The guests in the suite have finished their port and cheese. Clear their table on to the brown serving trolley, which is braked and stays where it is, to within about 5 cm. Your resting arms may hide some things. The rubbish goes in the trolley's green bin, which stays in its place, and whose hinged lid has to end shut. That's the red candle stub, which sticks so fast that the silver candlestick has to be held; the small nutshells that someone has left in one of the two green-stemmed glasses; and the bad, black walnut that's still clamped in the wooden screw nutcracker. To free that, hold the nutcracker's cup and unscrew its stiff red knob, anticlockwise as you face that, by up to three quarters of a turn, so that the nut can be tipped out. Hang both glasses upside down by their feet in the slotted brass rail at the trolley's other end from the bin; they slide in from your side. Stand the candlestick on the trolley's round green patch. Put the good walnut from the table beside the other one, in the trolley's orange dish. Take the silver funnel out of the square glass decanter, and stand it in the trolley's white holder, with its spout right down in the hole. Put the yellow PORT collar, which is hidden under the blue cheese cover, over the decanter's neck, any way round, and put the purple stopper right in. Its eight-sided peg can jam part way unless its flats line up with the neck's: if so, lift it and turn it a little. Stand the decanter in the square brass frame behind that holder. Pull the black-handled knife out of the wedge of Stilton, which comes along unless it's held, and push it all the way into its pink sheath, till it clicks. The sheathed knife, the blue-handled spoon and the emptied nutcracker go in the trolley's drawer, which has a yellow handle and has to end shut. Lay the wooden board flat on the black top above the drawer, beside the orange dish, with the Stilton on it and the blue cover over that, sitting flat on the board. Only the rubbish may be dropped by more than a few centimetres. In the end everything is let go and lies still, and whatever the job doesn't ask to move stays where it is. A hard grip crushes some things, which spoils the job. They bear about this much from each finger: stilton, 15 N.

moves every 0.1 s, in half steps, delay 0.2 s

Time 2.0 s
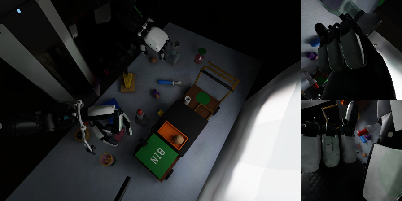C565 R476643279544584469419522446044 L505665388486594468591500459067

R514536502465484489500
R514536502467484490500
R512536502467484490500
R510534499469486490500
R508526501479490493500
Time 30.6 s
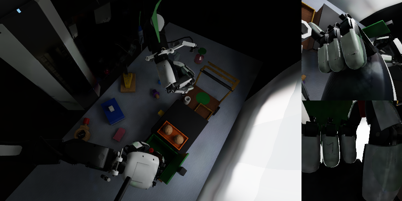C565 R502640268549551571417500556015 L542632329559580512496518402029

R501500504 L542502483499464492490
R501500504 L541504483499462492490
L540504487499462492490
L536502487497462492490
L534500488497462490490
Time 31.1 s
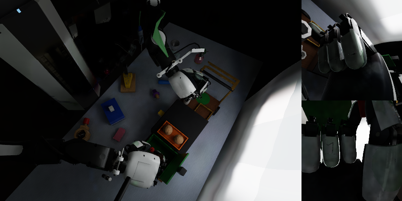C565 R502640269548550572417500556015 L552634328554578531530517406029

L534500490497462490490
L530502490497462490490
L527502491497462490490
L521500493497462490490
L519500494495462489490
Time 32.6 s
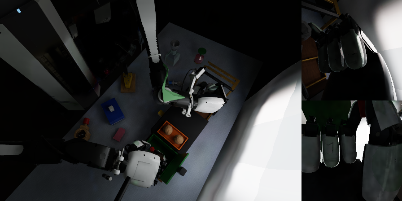C565 R502640269548550572417500556015 L562646329533572561588501452029

L502512498
L504508499
L504508499
L502510496
L500508498
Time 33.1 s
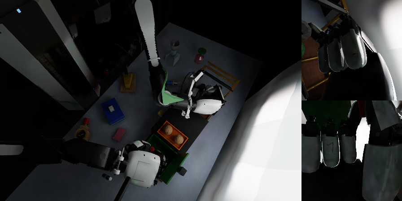C565 R502640269548550572417500556015 L562649329533572561588500452029

L502504498
hold
hold
hold
hold
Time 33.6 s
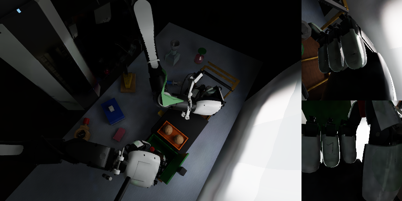C565 R502640269548550572417500556015 L562650329534571561588500452029

hold
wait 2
R500500500500500500529 L500500500500500502518
R500500500500500500529 L500500500500500502518
R500500500500500500523 L500500498500500500515
R500500500500500500514 L498498500500500500509
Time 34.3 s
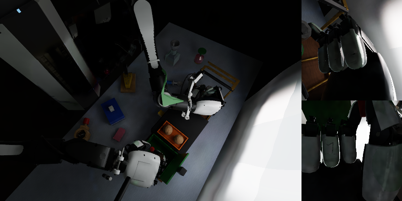C565 R502640269548550572417500556024 L562650329535571561587499451032

R500500500500500500509 L500498500500500500507
R500500500500500500507 L498500500500500500506
R500500500500500500506 L500500500500500500505
R500500500500500500505
R500500500500500500505
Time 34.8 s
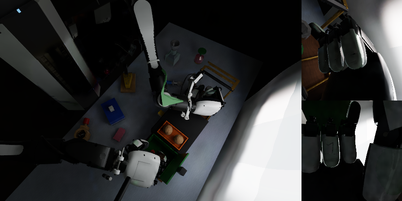C565 R502640269548550572417500556034 L562650329535571561587500451037

R500500500500500500505
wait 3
R477506491488496502500 L488480480
R456514482473494505500 L477460461
R454514482475494505500 L477460457
R441516474473494507500 L470456480486496502511
R431518471467492506500 L466448510475488503511
R448514477479496505500 L479460521484490502509
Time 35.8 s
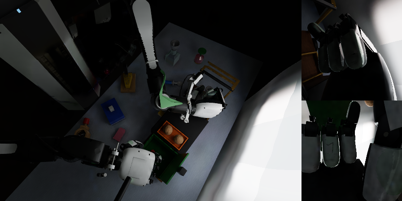C565 R496642266543563565414508550034 L558643323534572560587499452039

R450514479481498506500 L491458541486490500513
R448512479477496505500 L483460554482488502512
R446512479477494507500 L478462560479486503510
R444512479477494507500 L483462566479486503513
R445512477473494507500 L484468575479486503512
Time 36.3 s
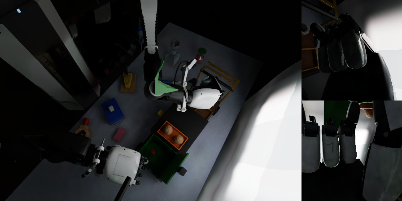C565 R485645262537576553411514543034 L552635331527583550592494461049

R445512477475496507500 L484472579481486504510
R442512478475494507500 L484480581483486504514
R443508476475494507500 L481488582481484504512
R443508476475494509500 L481494582483484504510
R443508476475494509500 L483498583483486504507
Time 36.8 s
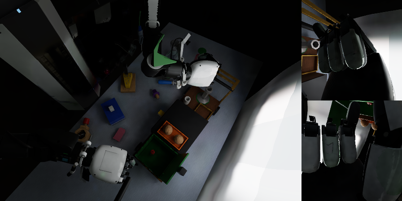C565 R474646258531588536407519533034 L547630347519591537596491473060

R443506476475494509500 L481504582483486504506
R443506476477494509500 L479508582485486506505
R443504476475494509500 L479512582485486506505
R443502474475494509500 L479514584485486506505
R445502477475494509500 L477514582485486506505
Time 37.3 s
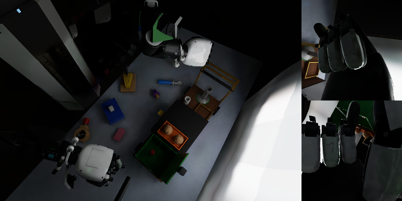C565 R463647253524595519405519523034 L542632363512597523599492485063

R445500477475492509500 L475514582485484506505
R443500476475492509500 L473514581485484506500
R443500474477492509500 L474512579485484506500
R439496472474492511500 L474514579483482506500
R435492469470490514500 L472518579481480506500
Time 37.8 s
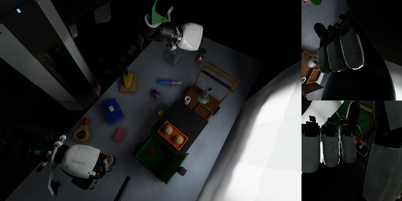C565 R452647248518598500402518511034 L535636379504599510600496498064

R445492475476492511500 L477512566487484506500
R447490475476492511500 L489502539496494503500
R449488473476490511500 L498498514
R451490475478490511500
R466494482487496508500
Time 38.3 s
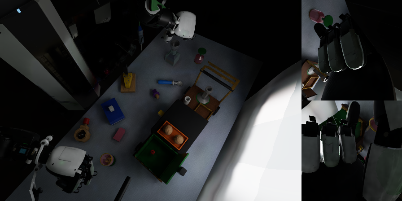C565 R440645243511598481401511499034 L531639391500600500600500509064

R472494486489496509500
R475492489489494507500
R475492489489494507500
R477492487491496507500
R481494490493498505500
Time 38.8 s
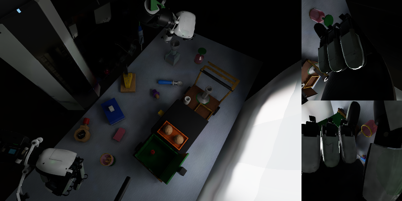C565 R434643240507596471400505493034 L531639391499600500600501508064

R483492490491498505500
R483494492491496505500
R485496494493496505500
R489496494
R494498497
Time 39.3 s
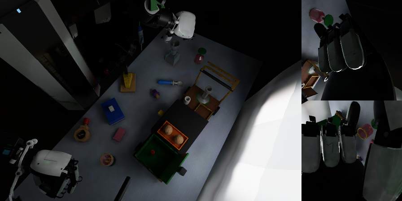C565 R431642238504594466401501490034 L531639391500600500600501508064

hold
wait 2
L501516504
L501528506
L499530508
L499524504
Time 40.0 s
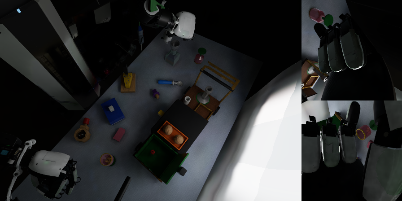C565 R430642237504594465401500490035 L531641391500600499600500509064

L500520502
L500518502
L500516502
L500516502
L500512502
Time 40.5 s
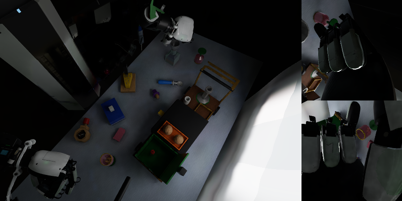C565 R430642237504594465401500490035 L531646392500600499600500508064

L500510502
L502512500
L502508500502498500460
L500504500502500500460
L500502498500500500460
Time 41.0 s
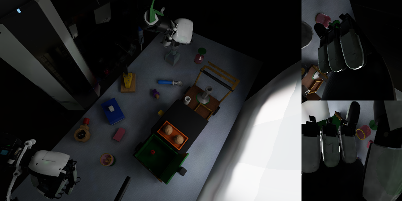C565 R430642237504594465401500490035 L531648392500600500600500508057

L500500500500500500460
L500500500500500500460
L500500500500500500460
hold
hold
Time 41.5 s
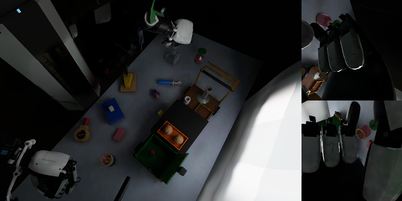C565 R430642237504594465401500490035 L531648392500600500600500508044

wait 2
L500462500
L500426500
L507420481495504495490
L512436469495510495490
L513470445494518499490
L513494427494522501490
L512508421496524501490
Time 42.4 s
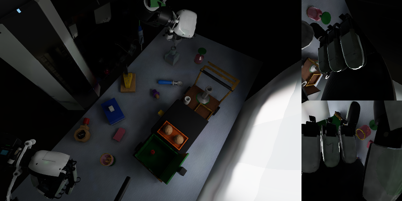C565 R430642237504594465401500490035 L532635388500600501600500500044

L513510417496526501490
L511510417498526502490
L511510417498524500490
L511510415498524500490
L509510414498524500490
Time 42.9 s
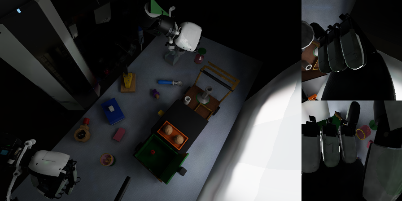C565 R430642237504594465401500490035 L535637371499600500598501481044

L509510414496524499490
L509510414496524499490
L511510417498524500490
L513508417498522500490
L513510417498522500490
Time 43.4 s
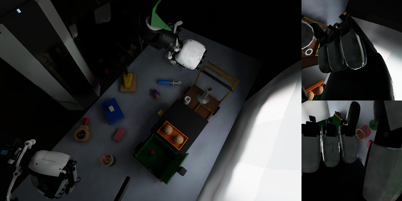C565 R430642237504594465401500490035 L537640352499600500592501462044

L515510417498522500490
L512510423498520500490
L509504445498514498490
L508506455498512498490
L507508461500512498490
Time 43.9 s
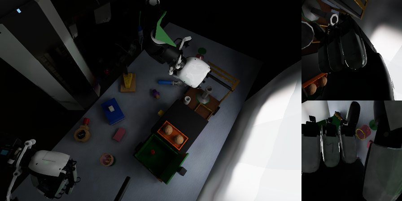C565 R430642237504594465401500490035 L540642336499600500585501447044

L509508465500510498490
L506508469500510500490
L505506474500508500490
L505506480500506500490
L502504482500506500490
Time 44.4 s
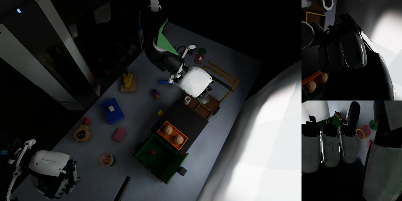C565 R430642237504594465401500490035 L542644328500600499581500441044

L502504484
L504504484500506500490
L504504486
L503504490
L501502496
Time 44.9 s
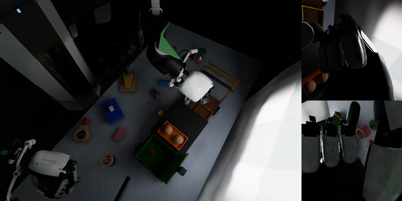C565 R430642237504594465401500490035 L543645325499600500578500438044

hold
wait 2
L502504500500504500490
L504510502502506500490
L503514504
L503514504
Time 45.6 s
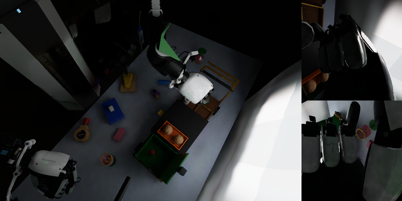C565 R430642237504594465401500490035 L542646324499600500576501435044

L504510502
L502510500
L502512500
L500512498
L500512498
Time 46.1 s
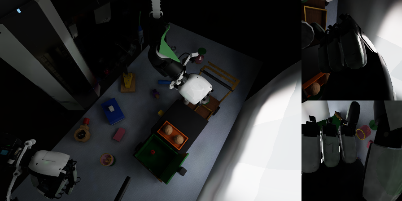C565 R430642237504594465401500490035 L543649325499600501576501436044

L500512498
L500510500
L502512500
L502514500
L502512500
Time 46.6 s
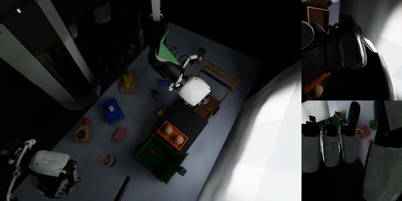C565 R430642237504594465401500490035 L543652325499600501576501435044

L500510500
L502512500
L502510500
L500506500
L500500500
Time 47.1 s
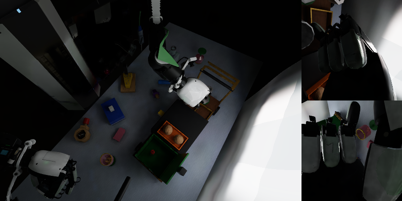C565 R430642237504594465401500490035 L543654325500600501576501435044

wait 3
L500500500500500500519
L500500500500500500519
L500500500500500500517
L500500500500500500511
L500500500500500500507
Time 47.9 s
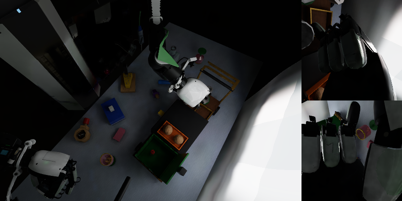C565 R430642237504594465401500490035 L543654325500600500576501435050

L500500500500500500506
L500500500500500500505
L500500500500500500505
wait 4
L497462496
L493424491
L490434517495500495500
L493466556493498491500
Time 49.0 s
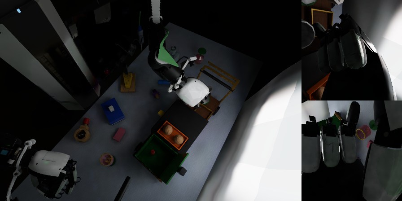C565 R430642237504594465401500490035 L542649324499600503575503434054

L493494586499496492500
L494502592503496492500
L493504588503498492500
L489510587503500494500
L494506562
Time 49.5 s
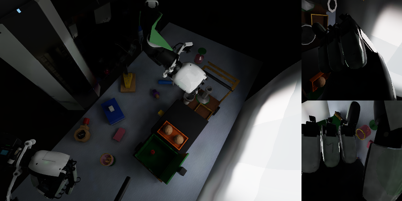C565 R430642237504594465401500490035 L539645337506600499576495435054

L494504562504498497500
L491506567505498495500
L486510581507500495500
L492504561506498497500
L494498562506498497496
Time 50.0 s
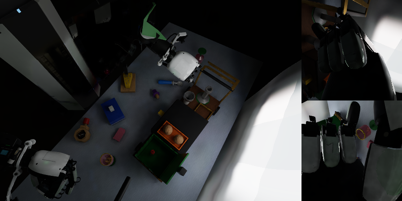C565 R430642237504594465401500490035 L536648352508600501576494435054

L491498567
L485502583506500497500
L492500563508498497500
L492496560508498497500
L489494567506498497500
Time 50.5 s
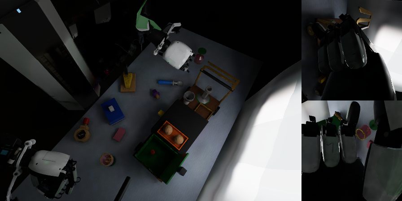C565 R430642237504594465401500490035 L534649367510599505576496435054

L486494577508500497500
L492492561508498497500
L496494550506500497500
L497498542504500499500
L497498542508500499500
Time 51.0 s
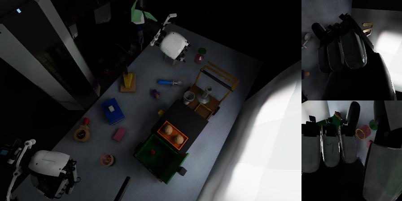C565 R430642237504594465401500490035 L531649379511599507576496435054

L498496534
L499496526
L499498524
L499498520504500499500
L498498518
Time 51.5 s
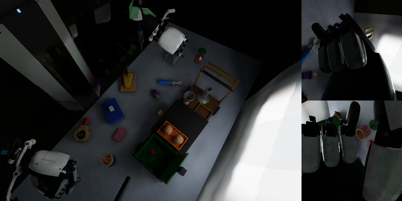C565 R430642237504594465401500490035 L530649386511599510576499435054

L498498516
L498498518
L500496512
L501496506
hold
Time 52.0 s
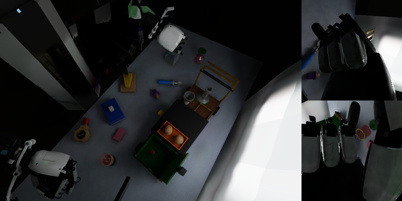C565 R430642237504594465401500490035 L529649390511599512576500435054

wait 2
L502512502
L503526504
L503532506502500500500
L499526504
L500522502
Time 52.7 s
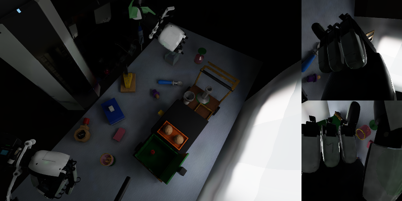C565 R430642237504594465401500490035 L530652391512599512577499436054

L502518500
L502518502
L500520502
L500514502
L500514500
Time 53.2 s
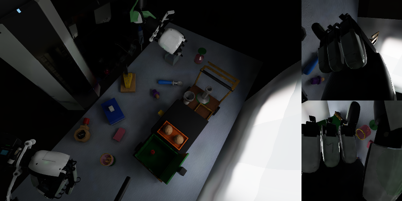C565 R430642237504594465401500490035 L531656392512598513576499436054

L502512500
L502510500500500500460
L500506500500500500460
L498502500500500500460
L498502500500500500476
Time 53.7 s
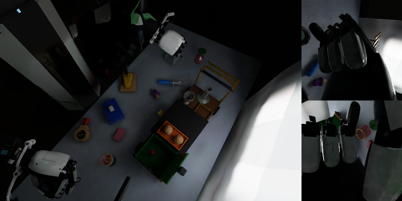C565 R430642237504594465401500490035 L531658392512599513576499436026

L500502500500500500478
L500500500500500500478
L498502500500500500478
L498502500
L500500500
L500500500
hold
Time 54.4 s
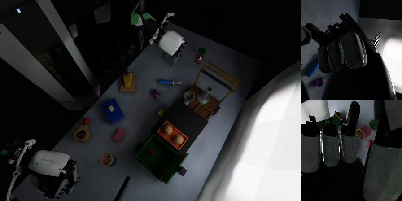C565 R430642237504594465401500490035 L531658392512598513577499436025

L500464498
L500426498
L508422473497500496490
L527428449494498487490
L524452439489496489490
L513466431487498494490
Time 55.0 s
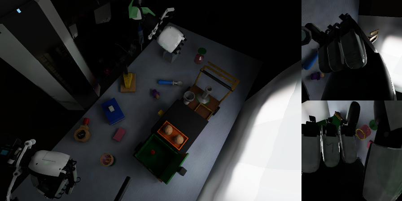C565 R430642237504594465401500490035 L531648388512598514576500435025

L511472427487500494490
L512472419485502494490
L514472421487502494490
L516468421489500494490
L516466421489500494490
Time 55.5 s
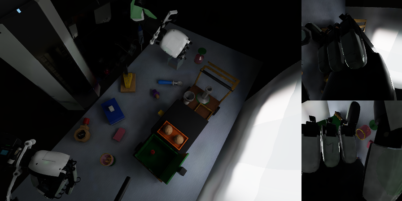C565 R430642237504594465401500490035 L533642372515599507576493435025

L516464421489500494490
L516464423490500497490
L516462423490500497490
L518460424490500497490
L520460426490502497490
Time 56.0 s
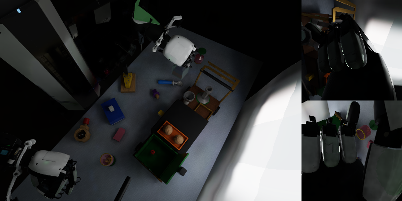C565 R430642237504594465401500490035 L536635355517598501575488435025

L522460426490502499490
L524466424496500499490
L528470421
L527476419500502500490
L531480417502502502490
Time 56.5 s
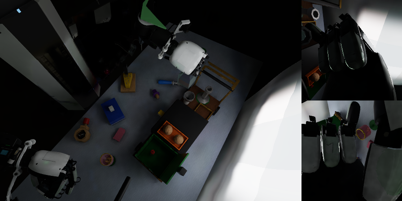C565 R430642237504594465401500490035 L541628340517599499575486435025

L535486420504500502490
L539486420504500501490
L542494423506500501490
L546502425506500503490
L547506429508498503490
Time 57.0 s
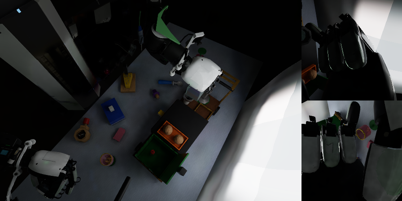C565 R430642237504594465401500490035 L549626324514599505575492434025

L547516435510498501490
L540522441510498501490
L525518459506500501490
L511526477
L505528491
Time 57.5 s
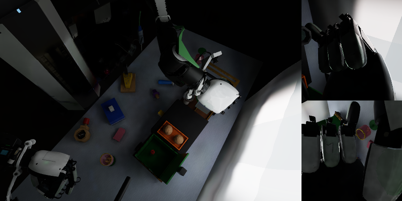C565 R430642237504594465401500490035 L558632311511599513576500435025

L504530499
L506516503
L508508501
L506508499
L506510501
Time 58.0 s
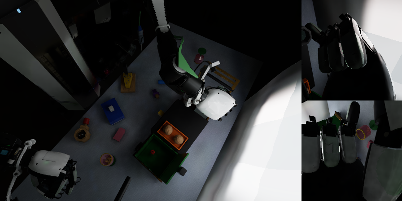C565 R430642237504594465401500490035 L558638311510599513576500435025

L504510499
L506508499
L506508499
L506508499
L506502499
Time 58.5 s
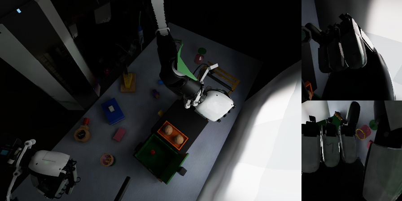C565 R430642237504594465401500490035 L558642311510599513576500435025

L506496499
L506492499
L506492501
L504494501
L502494498
